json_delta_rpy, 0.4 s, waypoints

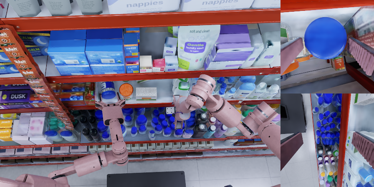R 382 -125 97, 22 7 -97, 97 -1 22, 81. L 513 176 44, 88 18 -43, -11 98 17, 76. Camera 0 39 1188, 41 -1 -91, -4 -100 0

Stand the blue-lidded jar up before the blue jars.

{"right": {"position": {"x": 0.0, "y": -0.1, "z": 0.1}, "rotation": {"roll": 0.1, "pitch": 0.0, "yaw": 0.1}}, "left": {"position": {"x": 5.6, "y": 3.9, "z": -13.1}, "rotation": {"roll": -14.0, "pitch": 1.7, "yaw": -1.4}, "grip": 1.00}}
